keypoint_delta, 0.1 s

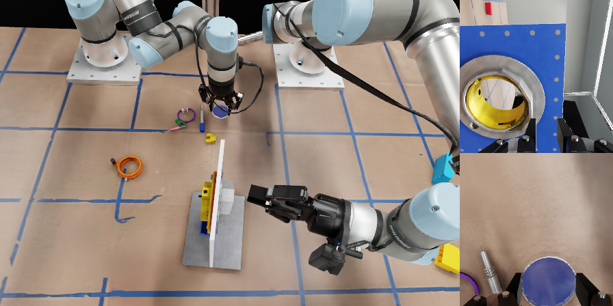R 16 779 601, 2 100 2, 97 -2 -25, 55. L 77 530 210, -96 1 29, -1 -100 2, 23. Camera 814, 5 87 49, 100 -6 0

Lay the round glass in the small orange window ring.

R501485499539500490461501510 L500500500500504500500495500
